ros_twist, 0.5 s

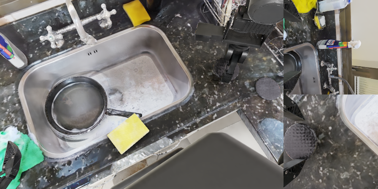R 304 -384 196, -10 -8 -99, 72 -70 -1, 92. L 371 337 314, 92 -25 -29, -26 -97 1, 108. Camera 146 24 821, 31 -15 -94, -45 -89 0

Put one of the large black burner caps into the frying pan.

right_twist: {linear: {x: 0.004, y: 0.003, z: 0.004}, angular: {x: 0.00, y: 0.00, z: 0.00}}
right_gripper: {position: 0.079}
left_twist: {linear: {x: 0.000, y: 0.000, z: 0.000}, angular: {x: 0.00, y: 0.00, z: 0.00}}
left_gripper: {position: 0.108}
